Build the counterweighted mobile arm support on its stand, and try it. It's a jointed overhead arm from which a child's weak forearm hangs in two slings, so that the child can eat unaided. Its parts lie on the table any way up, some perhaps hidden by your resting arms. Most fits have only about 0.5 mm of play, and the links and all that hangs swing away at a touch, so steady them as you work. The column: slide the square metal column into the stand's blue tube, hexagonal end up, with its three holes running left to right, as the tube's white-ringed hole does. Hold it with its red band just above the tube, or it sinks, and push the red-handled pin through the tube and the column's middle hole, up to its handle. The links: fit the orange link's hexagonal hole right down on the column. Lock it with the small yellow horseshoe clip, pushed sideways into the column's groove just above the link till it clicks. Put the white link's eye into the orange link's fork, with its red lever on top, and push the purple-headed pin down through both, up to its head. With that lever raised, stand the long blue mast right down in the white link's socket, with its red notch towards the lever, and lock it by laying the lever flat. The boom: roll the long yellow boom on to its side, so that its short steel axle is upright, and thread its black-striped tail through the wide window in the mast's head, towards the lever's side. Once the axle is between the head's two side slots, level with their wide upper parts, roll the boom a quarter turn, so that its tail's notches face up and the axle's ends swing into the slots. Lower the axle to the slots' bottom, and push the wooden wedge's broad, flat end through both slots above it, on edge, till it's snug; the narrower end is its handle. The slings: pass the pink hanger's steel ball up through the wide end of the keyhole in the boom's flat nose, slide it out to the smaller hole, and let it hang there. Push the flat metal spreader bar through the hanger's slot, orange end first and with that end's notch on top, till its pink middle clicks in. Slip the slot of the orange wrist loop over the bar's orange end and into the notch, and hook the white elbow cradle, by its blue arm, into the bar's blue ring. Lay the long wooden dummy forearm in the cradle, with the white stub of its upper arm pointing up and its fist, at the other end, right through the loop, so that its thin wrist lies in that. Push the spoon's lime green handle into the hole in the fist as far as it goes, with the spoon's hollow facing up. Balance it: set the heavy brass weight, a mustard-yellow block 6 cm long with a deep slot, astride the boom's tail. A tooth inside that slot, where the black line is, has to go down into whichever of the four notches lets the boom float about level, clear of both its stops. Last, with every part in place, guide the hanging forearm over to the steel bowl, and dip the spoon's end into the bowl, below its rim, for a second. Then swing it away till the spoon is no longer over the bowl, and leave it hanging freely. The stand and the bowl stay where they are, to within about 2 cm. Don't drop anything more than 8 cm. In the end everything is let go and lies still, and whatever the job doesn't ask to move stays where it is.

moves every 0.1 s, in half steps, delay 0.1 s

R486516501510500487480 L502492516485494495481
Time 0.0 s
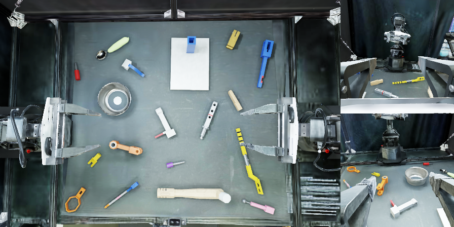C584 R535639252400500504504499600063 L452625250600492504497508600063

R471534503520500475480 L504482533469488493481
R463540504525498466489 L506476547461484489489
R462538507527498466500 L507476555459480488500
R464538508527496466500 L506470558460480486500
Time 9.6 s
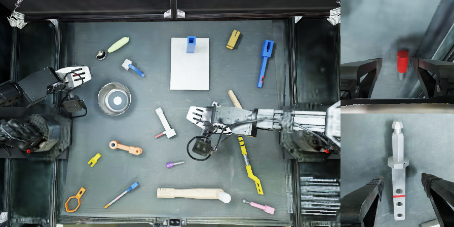C584 R524704262496600496407498537044 L403709301497597526597497524044

R512514497 L494500502
R512514497 L494500502
R508510499 L494502502
R506506500 L494502502
L496500501
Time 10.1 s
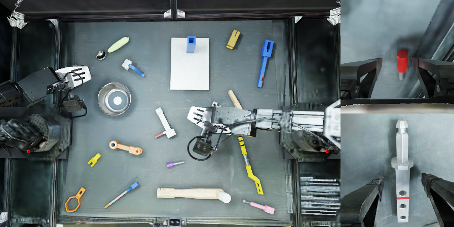C584 R525706262498600496407500537044 L403709301497597526597497524044

L496500501
L496500501
L496500501
R502502499500500500460 L496500501500500500460
R500502500500500500460 L496500501500500500460
R500500500500500500470 L496500501500500500470
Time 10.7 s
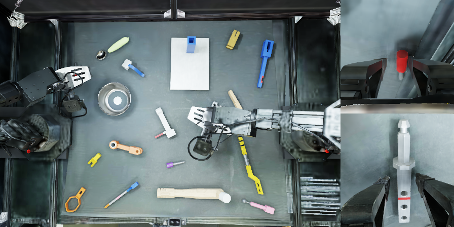C584 R526706262498600496407500537023 L403709301497597525597497524023

R500500500500500500485 L498500501500500500484
R500500500500500500485 L497500499499500503484
R500500500500500500485 L497500499499500503484
hold
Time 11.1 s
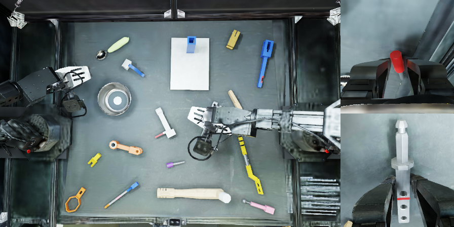C584 R526706262498600496407500537016 L402709301496597525597497525016

hold
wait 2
R500484500 L500484500
R500466500 L500466500
R500450500 L505452507503502497490
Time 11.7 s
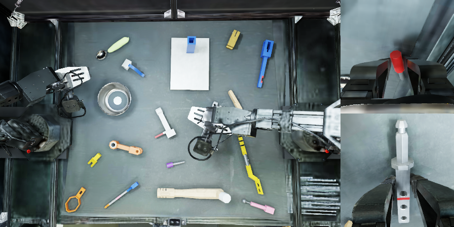C584 R526706262499600496407501537016 L401708300494597524597500525016

R494438502497502503490 L510446515505504496490
R494440507490508506490 L517458528511512496490
R498446512482514509490 L520470539516518496490
R500450515473520513490 L530482553522528496490
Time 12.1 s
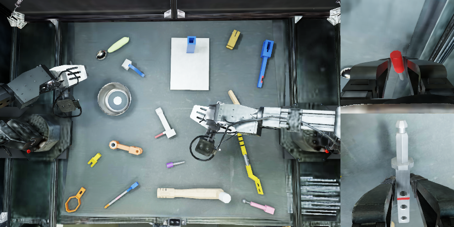C584 R528699262501600492408504540016 L402702301496596526598499520016

R502454516467526515490 L535488561526536494490
R503454518466528518490 L541494561526540494490
R504454516465528520490 L541496555524540495490
R498450516466526524490 L543496548522542496490
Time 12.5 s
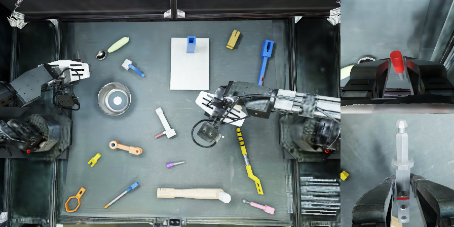C584 R529693265490596474415506552016 L407701310505592538600495498016

R494450517469526525490 L543498543522542496490
R491444521471528529490 L546498535520542496490
R488442524474526532490 L547500527520544496490
R487438531476528533490 L552496527519542494490
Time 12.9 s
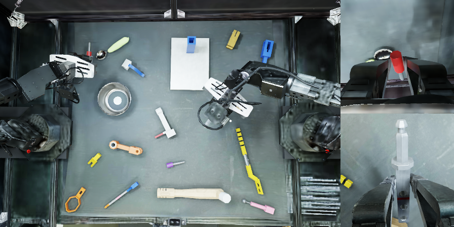C584 R529687268472587460423505564016 L415702318517587546596496472016

R485436534477528535490 L558490527519542493490
R487440533481524533490 L565478533517534489490
R489444532487522531490 L572464540520528486490
R491450527489518526490 L573458544519522484490
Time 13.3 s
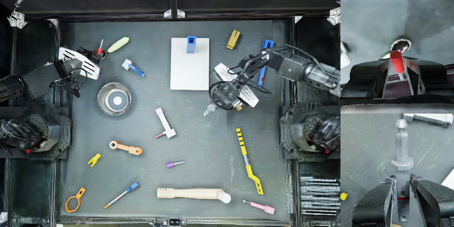C584 R527679274450575456434500575016 L424701322532581549587496450016

R492450529491518525490 L575454541518522484490
R494450528491516525490 L579452537517522483490
R494450533493518526490 L585448535517524483490
R495462526495512521490 L566458525512520487490
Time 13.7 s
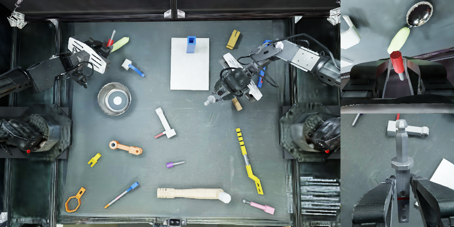C584 R526672279436564458442496582016 L435696328544574551580494440016

R497460525495514521490 L567458523510522487490
R498454529496514523490 L576454519512526487490
R500446537498518527490 L587448519515532488490
R500460526497512520490 L563458514512524491490
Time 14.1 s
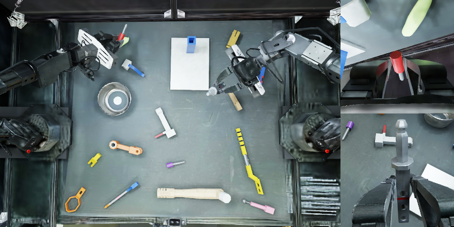C584 R526667283425555463451491586016 L446692332555568549572492431016

R496462527495514521490 L565460507510524492490
R490460534494514524490 L575456505508528488490
R489456539495516526490 L582454502508530488490
R477462546490518528490 L587454496507536491490
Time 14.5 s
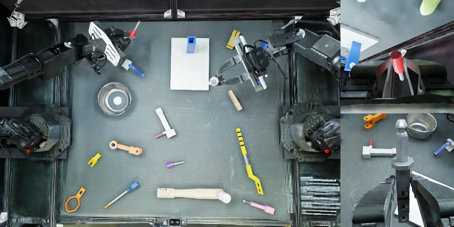C584 R525661288416545469459487590016 L457688333564564542561492421016

R464468551487518531490 L589456491507538491490
R466478544486514525490 L574460492508534493490
R461480554485516527490 L570466485505534496490
R456480567484518530490 L571468483503538501490
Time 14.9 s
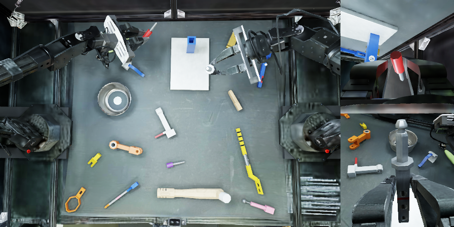C584 R520659295408530474470489595016 L470684332573562529544491410016

R463482558489516526490 L559472485503532501490
R467484565489518526490 L550476485504530505490
R467488573489522526490 L547482483503532507490
R472488569490520523490 L541482484503528507490
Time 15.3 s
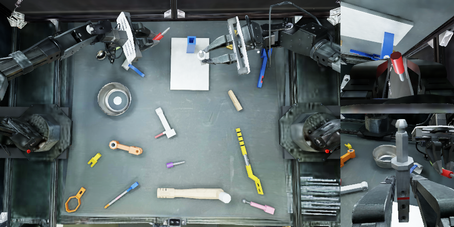C584 R514659304403516483481494598016 L479684329574565515527491404016

R476494570492522523490 L535488486503528512490
R478494569494522522490 L529490491504526516490
R482494563495520519490 L523490493504524516490
R488492550497514514490 L516496498504524522490
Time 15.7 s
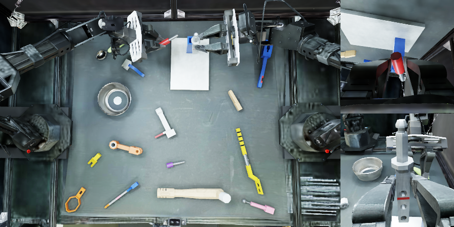C584 R509661314400505495495499600016 L483686326569573502513491401016

R492490540498512512490 L512502504507526528490
R496486527501508508490 L504502511507520529490
R498484516503504507490 L501496514510514524490
R498482512505502507490 L500490517510510520490
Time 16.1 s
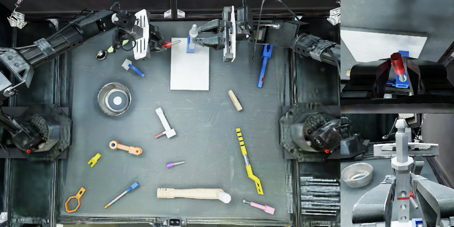C584 R508663319400501501501502600016 L483691326554584495502492400016

R497482510504500505490 L501486514510508515490
R497482508504500505490 L504482516509506512490
R498482507504500505490 L504480516508506510490
R498484507 L500482517508504510490
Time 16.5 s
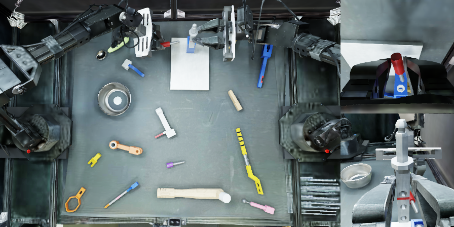C584 R508663319400501501501502600016 L482693328544590495499495400016

R498484507 L504476516509502505490
R498484507 L508474510507502502490
R498484507 L509472507506502498490
R498482507502500506490 L511470506505502496490
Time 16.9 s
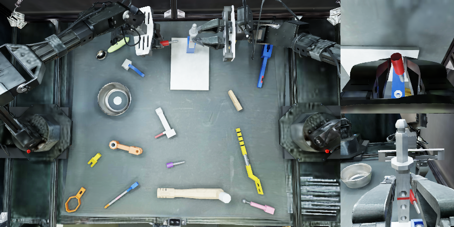C584 R508662319400501501501502600016 L481694329538592496498496400016

R498486507 L513470506506502493490
R500490504 L511470506506502493490
R500494504 L509472507505500496490
R499494503 L510472504505502496490
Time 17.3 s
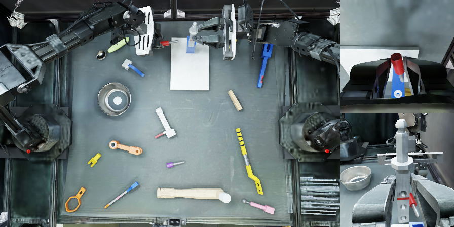C584 R508661320400499501501501600016 L481694330538592496498496400016

R499494503 L510472504505502496490
R499494503 L510470504504500494490
R499494503 L510470504504502494490
R499494503 L511470506506502493490
R501496502 L509470507505500496490
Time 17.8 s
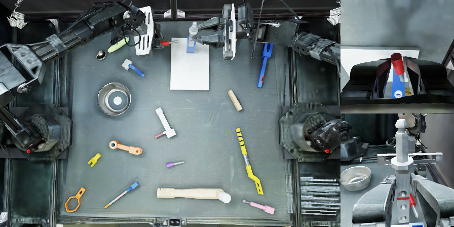C584 R508661320400499501501501600016 L481694329538592496498496400016

L510470504505502496490
L510470504505502496490
L511470506506500493490
L514462507508502493490
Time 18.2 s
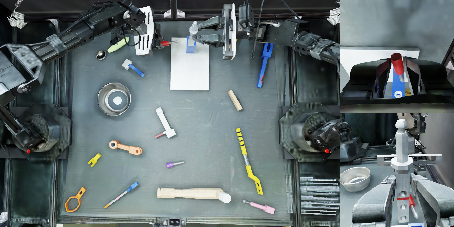C584 R508661320400499501501501600016 L481694329538592496498496400016

L518454508509502490490
L518448508509502490490
L518446508509502490490
L516450507509502490490
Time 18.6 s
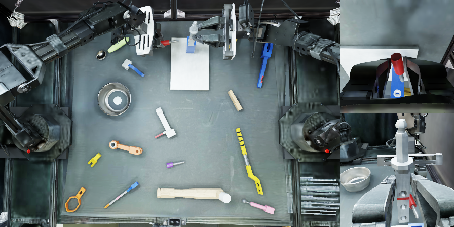C584 R508661320400498501501501600016 L481694330539592497498497400016

L516452507507502491490
L511460506506502493490
L510464503505502496490
L508470503505502496490
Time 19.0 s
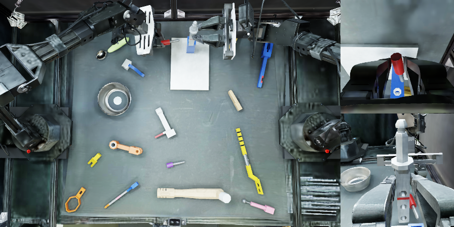C584 R508661320400498501501501600016 L482693330539592497498497400016

L508472503505502496490
L506476504
L508476503
L508476503
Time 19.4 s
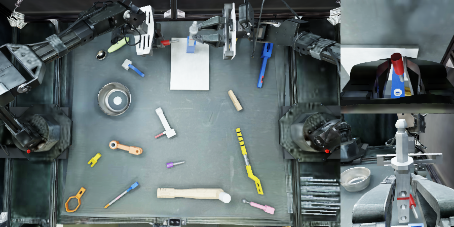C584 R508661320400498501501501600016 L481694330539592496498497400016

L507474502
L507474502
L505476502
L505476502
L505476502
L505476502
L505476502
L505476502
L507476502
L505476502
L507474502
L505476502
R498500518504500500490 L512468504505504496490
R496500534509498501490 L520460507507508497490
R498512538507498502490 L528448510509512496490
R501528534 L532446511511514496490
